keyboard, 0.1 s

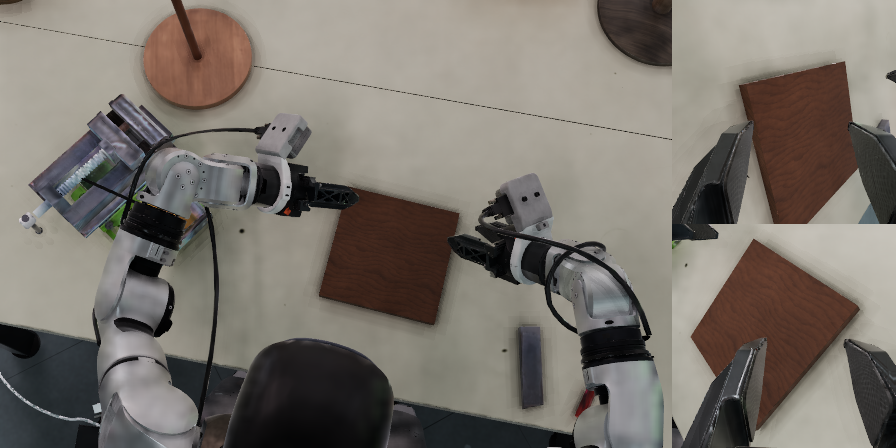R 160 1049 296, -60 66 45, 79 45 41, 45. L 0 1053 349, 75 65 11, 64 -68 -36, 55. Camera 1117, 0 96 28, 100 0 0

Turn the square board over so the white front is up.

R> a1 f1 w2 k5 e5 j3 z2
